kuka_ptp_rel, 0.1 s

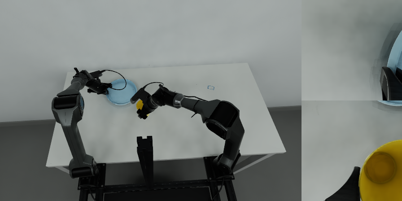R joints 50 109 -75 3 38 -4, 283 39 107, 25 31 -92, 76 -65 0, 70. L joints 4 123 -83 -28 47 19, 452 262 36, 22 -30 -93, 0 -95 30, 3. Camera -173 23 940, 52 -2 -85, -6 -100 -1

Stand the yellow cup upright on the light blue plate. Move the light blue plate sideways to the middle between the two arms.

R: GRIP(62.9)
L: PTP_REL {A1 -1.93, A2 0.04, A3 -0.15, A4 0.41, A5 -0.65, A6 -2.13}
L: GRIP(0.0)
